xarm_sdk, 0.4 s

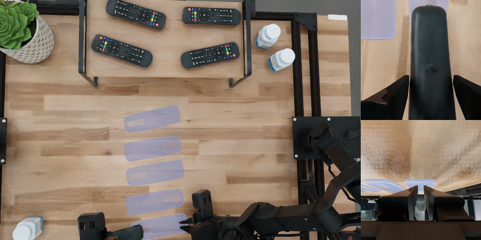R -234 -76 17, -10 77 -63, -99 -13 -1, 10. L -259 125 63, 4 -31 -95, -99 -13 0, 42. Camera -1 3 851, 8 -9 -99, -1 -100 9
right.set_servo_cartesian([-233.5, -76.1, 17.3, -179.4, 50.9, -82.1])
right.set_gripper_position(101)
left.set_servo_cartesian([-258.7, 125.1, 63.3, 179.7, -18.1, -82.5])
left.set_gripper_position(447)

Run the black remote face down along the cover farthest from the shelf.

left.set_servo_cartesian([-256.9, 109.9, 54.7, 179.7, -16.5, -83.2])
left.set_gripper_position(0)
